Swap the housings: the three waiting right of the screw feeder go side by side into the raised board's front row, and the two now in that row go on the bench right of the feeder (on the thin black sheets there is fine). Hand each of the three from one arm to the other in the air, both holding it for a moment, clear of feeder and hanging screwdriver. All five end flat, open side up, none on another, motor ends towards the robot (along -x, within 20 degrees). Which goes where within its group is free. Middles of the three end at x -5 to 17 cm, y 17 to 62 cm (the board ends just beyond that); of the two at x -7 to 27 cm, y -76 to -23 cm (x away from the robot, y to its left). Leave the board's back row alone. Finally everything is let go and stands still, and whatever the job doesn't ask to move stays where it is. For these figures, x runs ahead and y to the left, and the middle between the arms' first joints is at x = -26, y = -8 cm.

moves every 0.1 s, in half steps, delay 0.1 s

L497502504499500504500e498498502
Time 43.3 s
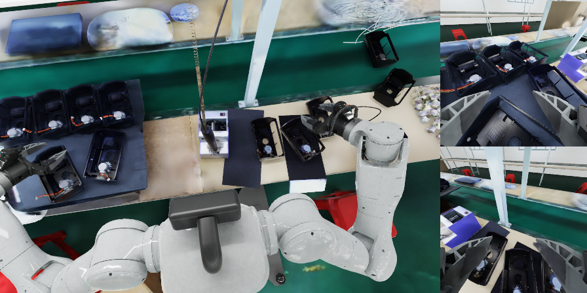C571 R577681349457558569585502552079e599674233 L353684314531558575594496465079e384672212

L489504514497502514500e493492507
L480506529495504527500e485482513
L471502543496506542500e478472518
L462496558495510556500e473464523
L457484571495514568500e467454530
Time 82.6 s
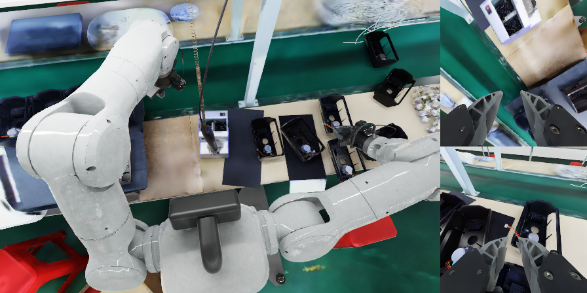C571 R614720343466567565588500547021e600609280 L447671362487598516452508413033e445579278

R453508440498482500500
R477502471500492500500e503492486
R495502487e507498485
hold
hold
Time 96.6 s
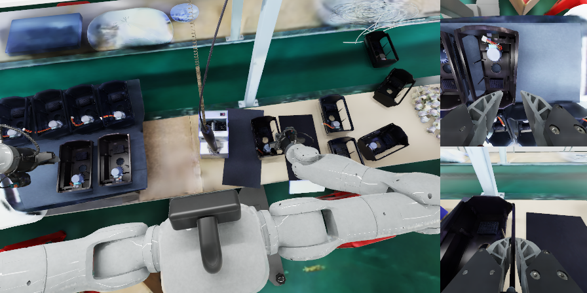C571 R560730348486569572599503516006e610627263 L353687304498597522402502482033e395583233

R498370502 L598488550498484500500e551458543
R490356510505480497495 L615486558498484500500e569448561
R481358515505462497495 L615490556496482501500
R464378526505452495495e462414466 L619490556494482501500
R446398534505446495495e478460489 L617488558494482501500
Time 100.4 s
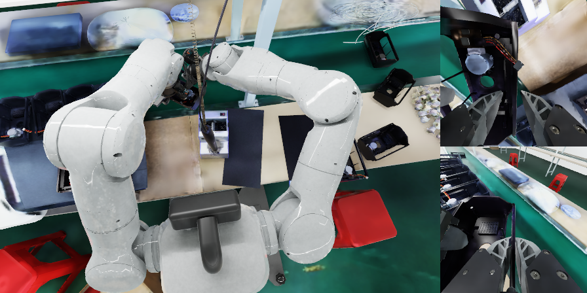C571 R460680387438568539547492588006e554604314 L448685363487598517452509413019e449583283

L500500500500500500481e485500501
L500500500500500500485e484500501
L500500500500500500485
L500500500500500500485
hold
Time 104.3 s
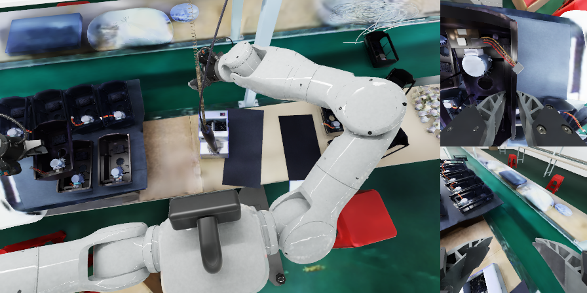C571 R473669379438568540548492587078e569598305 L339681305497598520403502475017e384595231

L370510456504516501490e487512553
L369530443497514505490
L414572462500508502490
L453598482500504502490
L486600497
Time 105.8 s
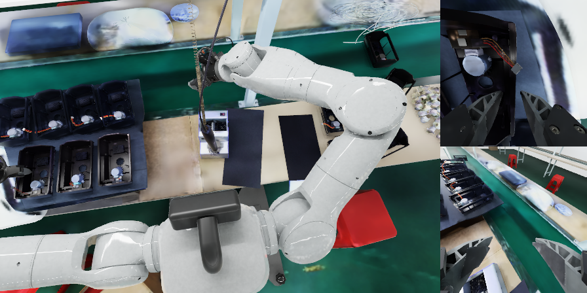C571 R473669379438568540548492587078e569598305 L314704296499597522401502485033e374611237

L502502502
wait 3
L500474502
L500446500
L496402499500500502540
L496376497500500500540
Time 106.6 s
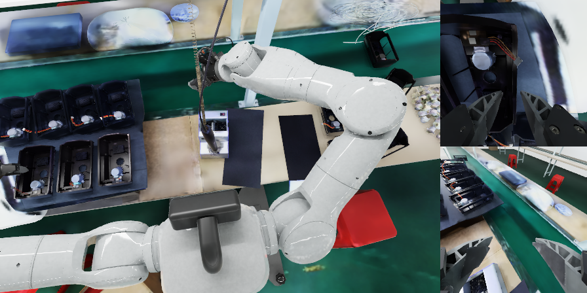C571 R473669379438568540548492587078e569598305 L315695297500597523401503486046e376607237

L492390498500498502532
L491418496499498504513
L495462495500498502505
L495486497
hold
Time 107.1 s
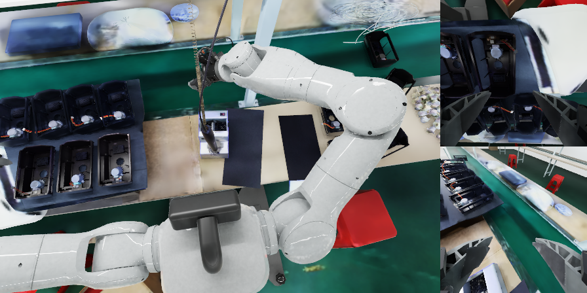C571 R473669379438568540548492587078e569598305 L314677297498597523401502486078e380600238

hold
hold
hold
hold
hold
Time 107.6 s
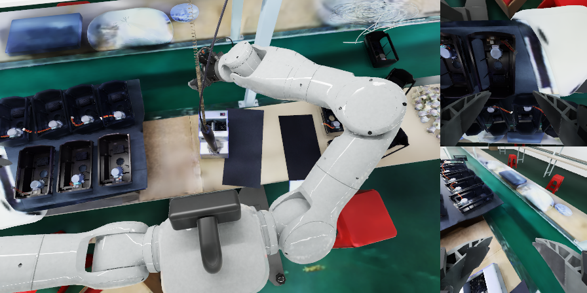C571 R473669379438568540548492587078e569598305 L314677297498597523401502485078e380600238

hold
hold
hold
hold
hold
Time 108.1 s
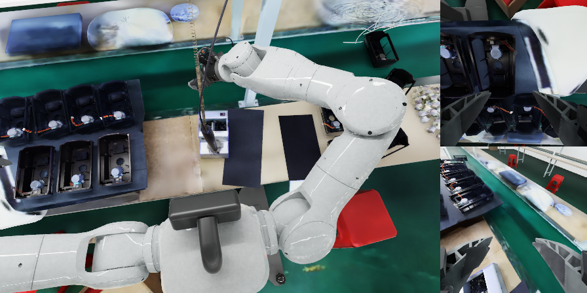C571 R473669379438568540548492587078e569598305 L314677296498597523401502485078e380600238

hold
hold
hold
hold
hold
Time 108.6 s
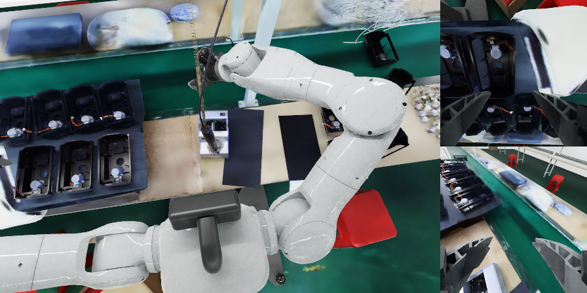C571 R473669379438568540548492587078e569598305 L314677296498597523401502485078e380600238

done
